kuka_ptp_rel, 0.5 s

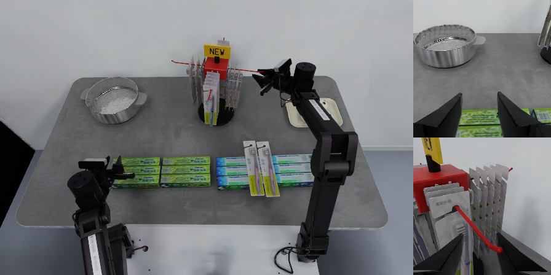R joints 2 118 98 8 -47 -9, 580 -160 264, 65 74 -17, 75 -66 -2, 31. L joints 22 21 28 -27 21 7, 236 329 208, 94 0 -35, 1 -100 0, 33. Camera -153 3 918, 56 3 -83, 2 -100 -2

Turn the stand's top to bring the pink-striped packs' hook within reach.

R: PTP_REL {A1 2.44, A2 -7.30, A3 -9.80, A4 2.61, A5 6.74, A6 1.30}
R: GRIP(26.7)
L: GRIP(33.9)
